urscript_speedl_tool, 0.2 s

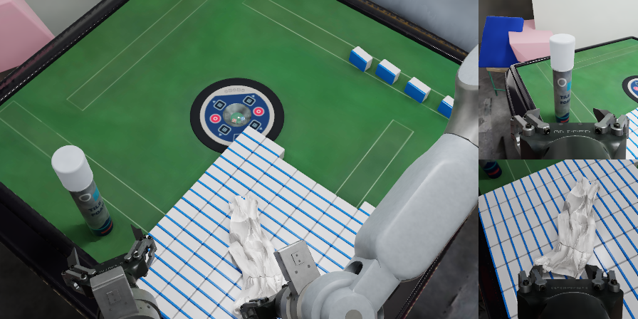R 40 932 285, -26 90 34, 89 8 46, 69. L -210 822 346, -35 53 77, 91 0 41, 90. Camera 987, 0 86 51, 100 0 0

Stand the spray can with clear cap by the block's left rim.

speedl(in_tool([-0.012, -0.004, 0.002, 0.00, 0.00, 0.00]), a=5) # right
rq_move(136) # right
speedl(in_tool([0.000, 0.000, 0.000, 0.00, 0.00, 0.00]), a=5) # left
rq_move(29) # left
